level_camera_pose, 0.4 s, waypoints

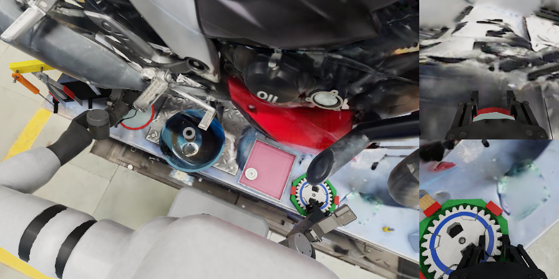R 375 870 38, 65 64 41, 54 0 -84, 26. L -254 870 469, 30 59 75, 93 1 -38, 42. Camera 904, 0 95 30, 100 0 0
R594717260565564541554500416026 L436717367530559575593501462042

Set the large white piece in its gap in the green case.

R594717260565564542554501416041 L436717367530559575593501462043
